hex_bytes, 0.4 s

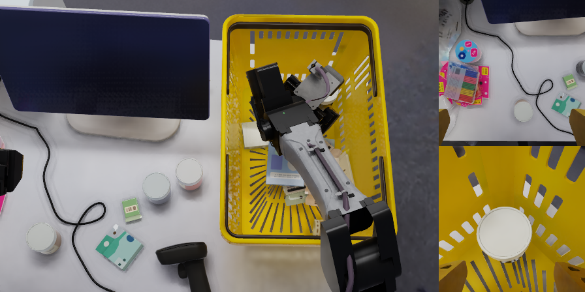R 191 991 449, 54 65 53, 70 0 -72, 63. L -360 773 254, 5 89 46, 99 1 -12, 94. Camera 1088, 0 94 33, 100 0 0

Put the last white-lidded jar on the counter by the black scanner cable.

7E580880E8067F57F9571800800800800800800000
